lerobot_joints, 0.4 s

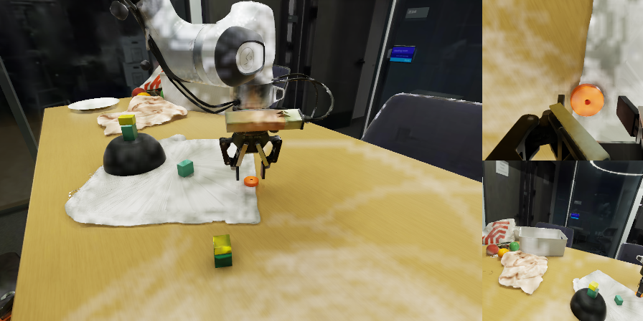R joints -11 22 7 -118 -5 141 -44, 589 -43 27, -2 1 -100, -68 73 2, 57. Camera 161 -338 334, 71 53 -46, 59 -80 -1
{"j1.pos": -10.9, "j2.pos": 22.2, "j3.pos": 6.6, "j4.pos": -118.0, "j5.pos": -4.8, "j6.pos": 141.1, "j7.pos": -44.4, "grip.pos": 65}

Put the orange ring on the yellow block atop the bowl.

{"j1.pos": -10.6, "j2.pos": 22.8, "j3.pos": 6.1, "j4.pos": -118.3, "j5.pos": -5.8, "j6.pos": 142.8, "j7.pos": -43.8, "grip.pos": 64}
